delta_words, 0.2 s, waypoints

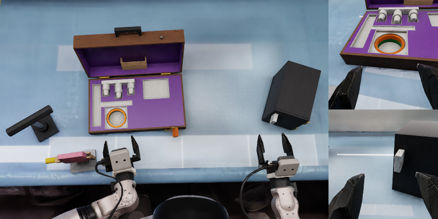R 293 843 152, -6 8 99, 100 0 6, 59. L -128 892 149, -21 40 89, 98 2 22, 69. Camera 940, 0 96 27, 100 0 0

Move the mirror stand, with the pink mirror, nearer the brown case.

R right 0 tipaway 0 open 1 L left 4 up 13 near 33 tipaway 2 cw 4 tipright 2 close 8
